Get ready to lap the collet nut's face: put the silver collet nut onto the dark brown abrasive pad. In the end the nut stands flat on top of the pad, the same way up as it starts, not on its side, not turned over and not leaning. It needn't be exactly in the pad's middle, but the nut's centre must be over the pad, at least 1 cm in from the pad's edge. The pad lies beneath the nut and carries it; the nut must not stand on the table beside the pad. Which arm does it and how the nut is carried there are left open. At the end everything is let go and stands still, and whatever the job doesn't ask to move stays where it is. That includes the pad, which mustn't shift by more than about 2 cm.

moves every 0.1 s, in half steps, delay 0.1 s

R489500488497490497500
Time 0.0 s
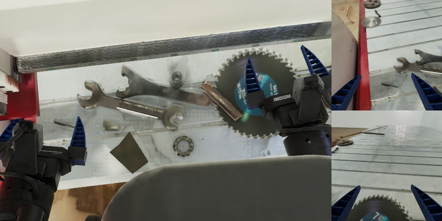C581 R555700307479527594598499522102e582650180 L447702276506557582600501493102e425638160

R478502477494480492500
R462502460489466486493
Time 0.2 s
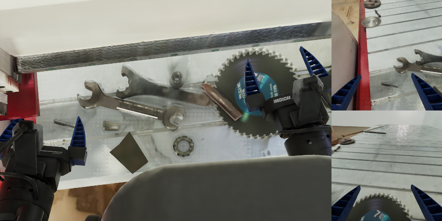C581 R553700305474530592596497528102e590647182 L447702276506557582600501493102e425638160

R451504448486458485494
R441506439485450481491
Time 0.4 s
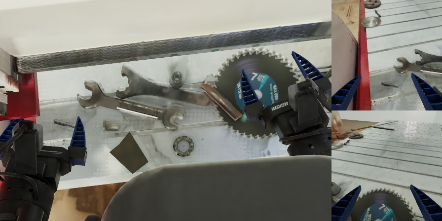C581 R549700299463536586591494542097e604641188 L447702276506557582600501493102e425638160

R438508436485446479494
R440512434485444479492
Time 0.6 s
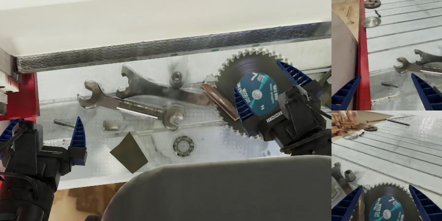C581 R542702293451544575581491559091e616633199 L447702276506557582600501493102e425638160

R442514437485446481495
R443514437483446480492
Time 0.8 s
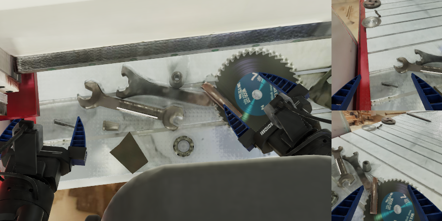C581 R536704286441552561567490573087e623626213 L447702276506557582600501493102e425638160

R445514440485446479494
R446516442487446480492
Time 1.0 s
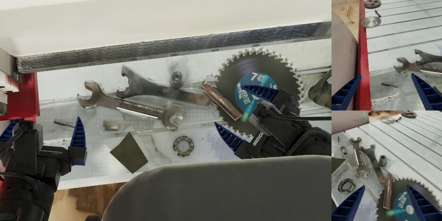C581 R531706279435561545551491586081e626620228 L447702276506557582600501493102e425638160

R446518442485446479494
R452518450489450482493
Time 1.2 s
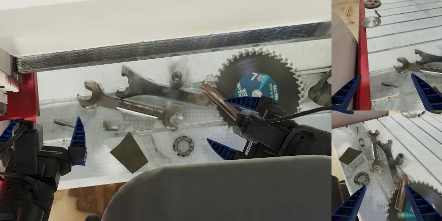C581 R526708273432566532538493592078e624617238 L447702276506557582600501493102e425638160

R454516457490454485495
R465516465491464487495
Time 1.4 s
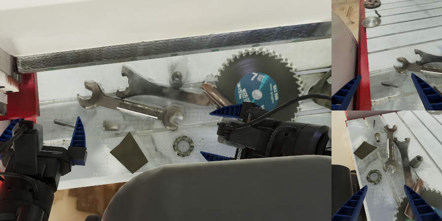C581 R520710266433573513517498599072e618614254 L447702276506557582600501493102e425638160

R473512477495472490500
R484510485496482493500
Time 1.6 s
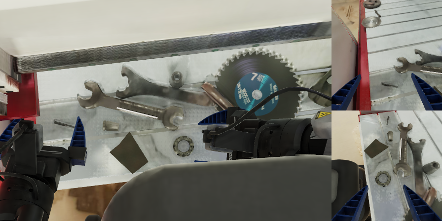C581 R518711264434575507509499600070e614612261 L447702276506557582600501493102e425638160

R490504493499488496500
R497502497e497504503
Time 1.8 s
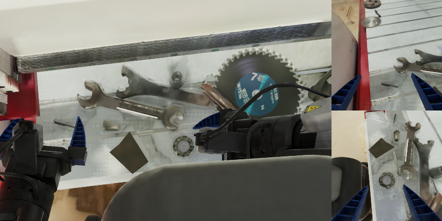C581 R516712262436576502503500600070e611611266 L447702276506557582600501493102e425638160

Re504506493
hold
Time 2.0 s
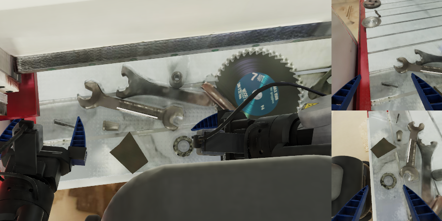C581 R516712262436577501501500600070e610611266 L447702276506557582600501493102e425638160

hold
hold
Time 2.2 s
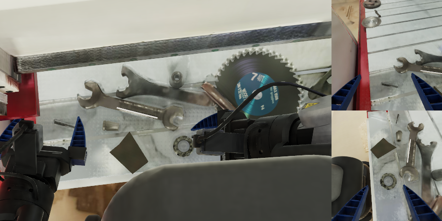C581 R516712262436577501502500600070e611612265 L447702276506557582600501493102e425638160

hold
hold
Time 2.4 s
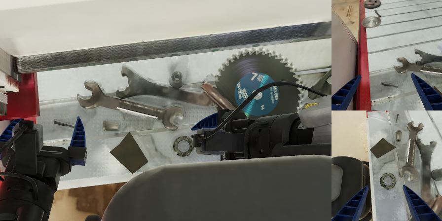C581 R516712262436577501502500600070e611611265 L447702276506557582600501493102e425638160

hold
hold
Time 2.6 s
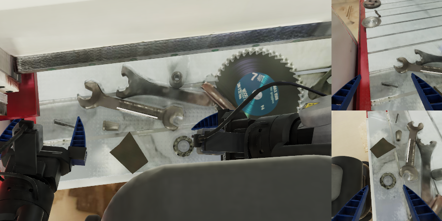C581 R516712262436577501502500600070e611612266 L447702276506557582600501493102e425638160

R486522504500500500495
R474544509500500500495
R470546504499500502494
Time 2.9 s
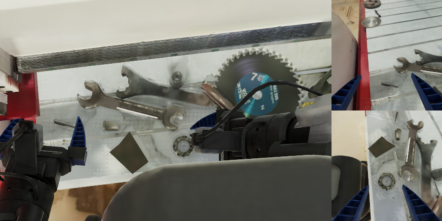C581 R514717263436577501502500600065e609615266 L447702276506557582600501493102e425638160

R475540501
R482528499
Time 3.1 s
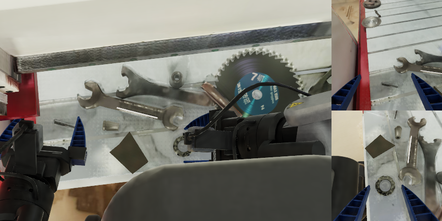C581 R512720264436577502502500600063e607619267 L447702276506557582600501493102e425638160

R488518499
R492508498500500500472
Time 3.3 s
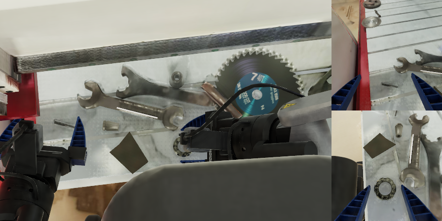C581 R511723264436577502502500600062e605621267 L447702276506557582600501493102e425638160

R495502496500500500472
R495498496500498500485
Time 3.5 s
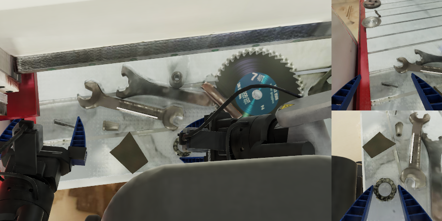C581 R511723264436577502502500600046e605622267 L447702276506557582600501493102e425638160

R495498496499498502491
R495498496499498502491e504506493
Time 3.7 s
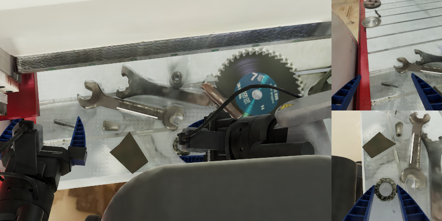C581 R511723264436577501502500600043e605622267 L447702276506557582600501493102e425638160

R497498497500500500491e505506491
hold
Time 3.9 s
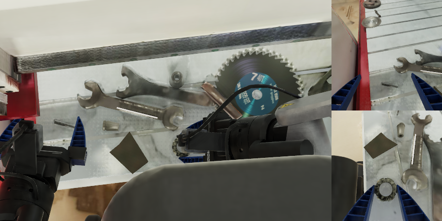C581 R510723264436577502502500600043e605623266 L447702276506557582600501493102e425638160

hold
hold
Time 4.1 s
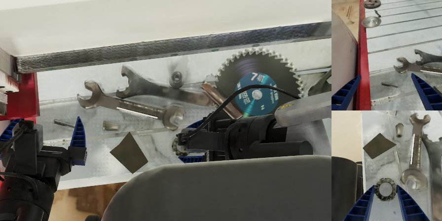C581 R510723264436577502502500600043e605623266 L447702276506557582600501493102e425638160

hold
hold
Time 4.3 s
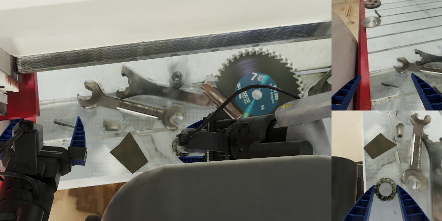C581 R510723263436577501502500600043e605623266 L447702276506557582600501493102e425638160

hold
R492484500
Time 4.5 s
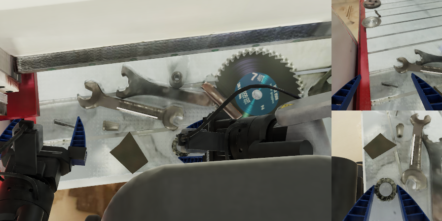C581 R510723264436577501502500600043e605623266 L447702276506557582600501493102e425638160

R484470497
R441462495
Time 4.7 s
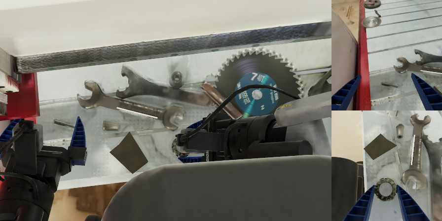C581 R509720263436577501502500600043e604623267 L447702276506557582600501493102e425638160

R405466491
R382484482
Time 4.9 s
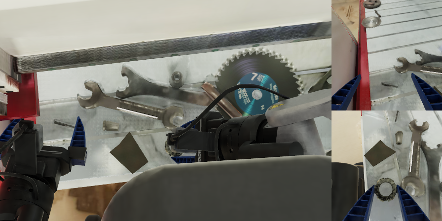C581 R500718263437578502503500600043e599625269 L447702276506557582600501493102e425638160

R386508483
R424522488
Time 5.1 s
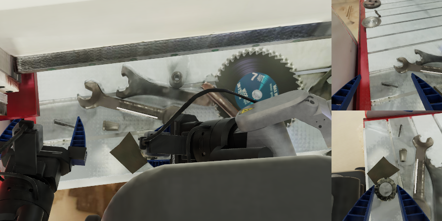C581 R489718261436577502502500600043e592630272 L447702276506557582600501493102e425638160

R452526492e463540491
R480524498e484526489
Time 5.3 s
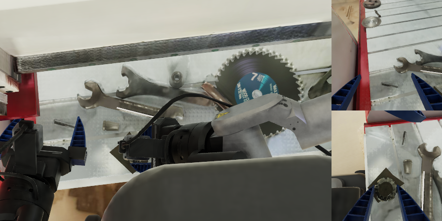C581 R484721260436577502502499600043e587634272 L447702276506557582600501493102e425638160

R488514497
R494506498
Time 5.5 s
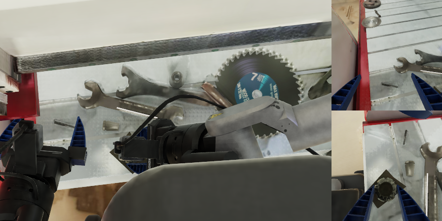C581 R483723260436577502502500600043e586636271 L447702276506557582600501493102e425638160

R496500499
hold
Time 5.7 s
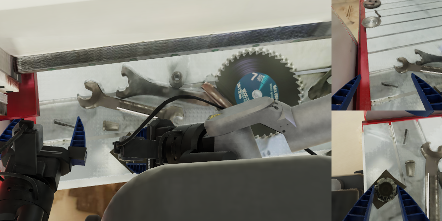C581 R483723260436577502502500600043e585636271 L447702276506557582600501493102e425638160

hold
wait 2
R498500499499498502520
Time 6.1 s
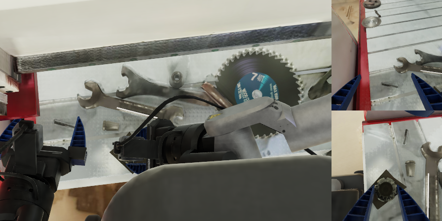C581 R483723260436577502502500600043e585636271 L447702276506557582600501493102e425638160

R498500499499500502520
R504502501501500498513
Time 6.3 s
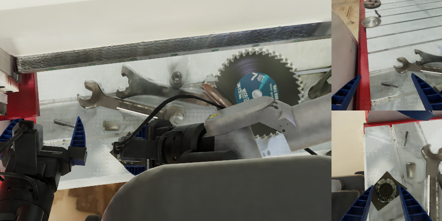C581 R482722260435576501502500600061e585636271 L447702276506557582600501493102e425638160

hold
hold
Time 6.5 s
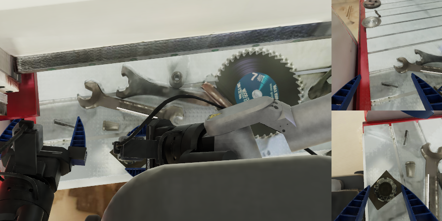C581 R483722260436577501502500600062e585636271 L447702276506557582600501493102e425638160

hold
hold
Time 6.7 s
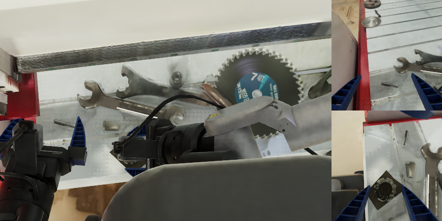C581 R483722260436577501501500600062e586635271 L447702276506557582600501493102e425638160

R511482499
R519462499
R537440503500502500505
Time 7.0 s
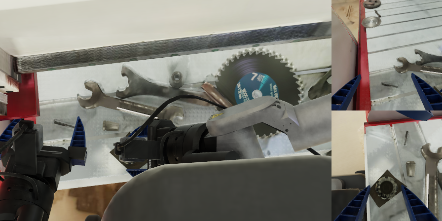C581 R484720259436577501501500600062e587634271 L447702276506557582600501493102e425638160

R549424504500502500505
R545440503
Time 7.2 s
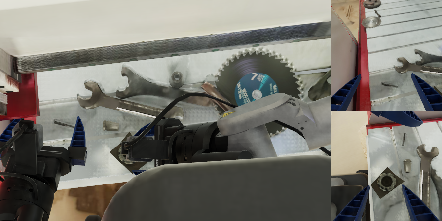C581 R490712259436577501502501600067e593628272 L447702276506557582600501493102e425638160

R532458503
R516480503
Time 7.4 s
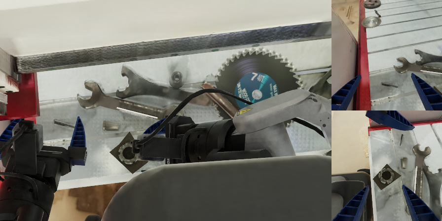C581 R493707259436577501502501600067e596624272 L447702276506557582600501493102e425638160

R505492504
hold
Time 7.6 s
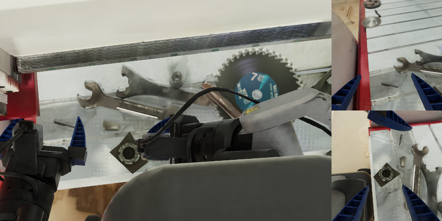C581 R494706259436577501502500600067e598623272 L447702276506557582600501493102e425638160

hold
hold
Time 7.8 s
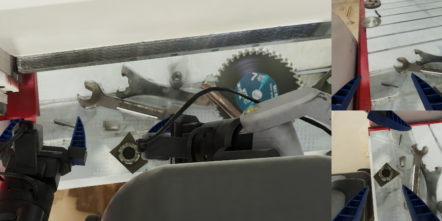C581 R494706260436577501502500600067e598623272 L447702276506557582600501493102e425638160

hold
hold
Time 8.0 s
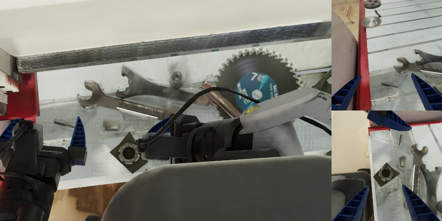C581 R494706260436577501502500600067e598623272 L447702276506557582600501493102e425638160

hold
hold
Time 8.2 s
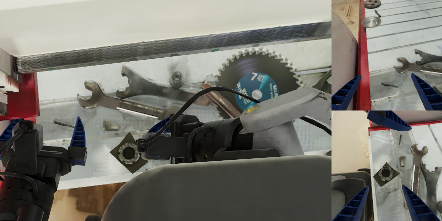C581 R494706260436577501502500600067e598623272 L447702276506557582600501493102e425638160

hold
hold
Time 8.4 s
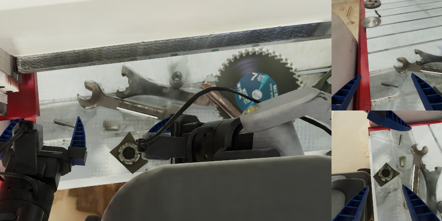C581 R494706260436577501502500600067e598623272 L447702276506557582600501493102e425638160

hold
hold
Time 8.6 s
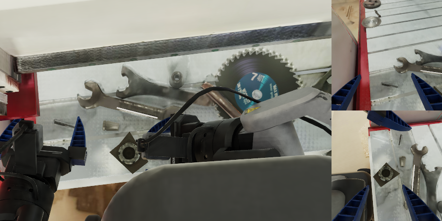C581 R494706260436577501502500600067e598623272 L447702276506557582600501493102e425638160

hold
hold
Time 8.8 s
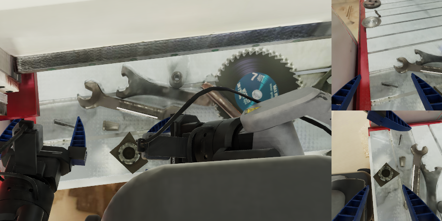C581 R494706260436577501502500600067e598623272 L447702276506557582600501493102e425638160

done
